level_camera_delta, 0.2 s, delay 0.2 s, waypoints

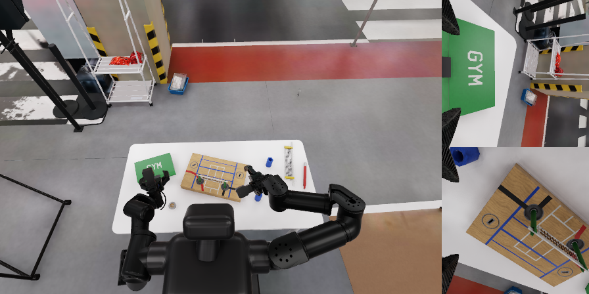R 144 1141 537, -19 85 49, -39 -53 75, 95. L -378 1153 581, -28 53 80, 94 0 34, 95. Camera 1327, 0 84 55, 100 1 0

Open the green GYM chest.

R500500500500500500500 L486546482501522500443
